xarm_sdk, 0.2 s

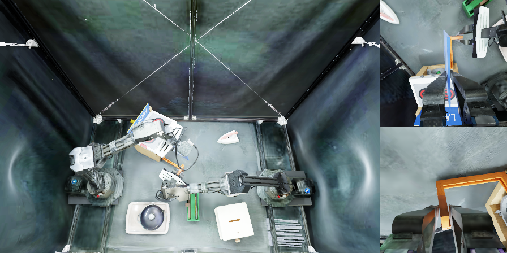R 66 56 91, 57 -22 -79, 52 84 15, 13. L 123 78 325, 2 -19 -98, -84 53 -12, 4. Camera -219 12 1231, 44 -1 -90, 1 -100 1
right.set_servo_cartesian([66.1, 55.9, 91.4, 169.4, 36.7, 141.6])
right.set_gripper_position(162)
left.set_servo_cartesian([123.0, 78.4, 325.4, -173.0, -8.3, -123.3])
left.set_gripper_position(46)

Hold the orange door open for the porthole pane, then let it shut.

right.set_servo_cartesian([65.5, 63.4, 107.7, 166.0, 34.5, 139.7])
right.set_gripper_position(84)
left.set_servo_cartesian([116.7, 72.9, 284.4, -179.7, 2.3, -121.0])
left.set_gripper_position(0)
